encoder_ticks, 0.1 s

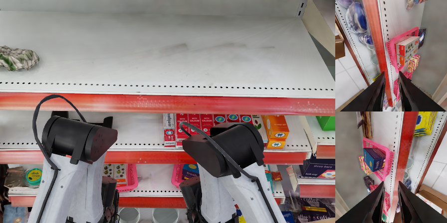R joints 30 149 40 60 19 108, 355 -92 85, 70 2 -71, -71 -7 -70, 29. L joints -16 151 34 71 -10 -98, 354 157 87, 70 -3 -71, 71 -7 70, 29. Camera -125 8 956, 69 -2 -72, -1 -100 2
2386,3745,2506,2733,2269,3277,29,1866,3768,2435,2856,1938,936,29

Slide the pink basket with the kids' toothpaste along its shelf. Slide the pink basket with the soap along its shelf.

2387,3795,2583,2714,2291,3318,29,1858,3820,2491,2858,1913,890,29
